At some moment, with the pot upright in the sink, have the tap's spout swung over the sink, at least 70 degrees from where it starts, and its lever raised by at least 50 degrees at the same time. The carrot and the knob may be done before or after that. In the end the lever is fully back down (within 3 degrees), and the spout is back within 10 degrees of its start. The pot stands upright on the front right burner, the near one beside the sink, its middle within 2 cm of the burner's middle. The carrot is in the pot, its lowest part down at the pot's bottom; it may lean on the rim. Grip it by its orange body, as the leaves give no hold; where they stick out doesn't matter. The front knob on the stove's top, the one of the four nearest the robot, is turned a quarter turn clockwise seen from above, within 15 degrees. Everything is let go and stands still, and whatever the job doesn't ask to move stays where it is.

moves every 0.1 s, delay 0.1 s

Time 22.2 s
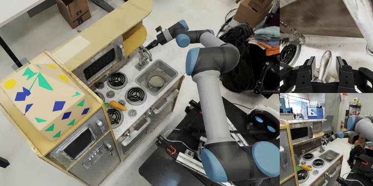C559 R508771494418554481519558579033

R505497496502496501500
R509494493505492501500
R512491490507489502500
R513490489508488502500
R514488488509487502500
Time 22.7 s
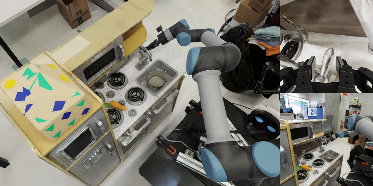C559 R509769493418554478515555582033

R515488487509487502500
R516488486510486502500
R515488486510487502500
R516488486510486502500
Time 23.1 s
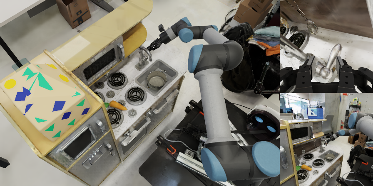C559 R514766490420554473503548588033

R516487486510486502500
R516487486510486502500
R515488487509487502500
R515488486510486502500
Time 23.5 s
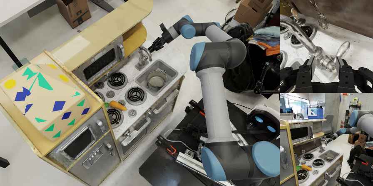C559 R517763487423555469493541591033

R514489485510485502500
R514489484511485502500
R512491486509487502500
R511491485510486502466
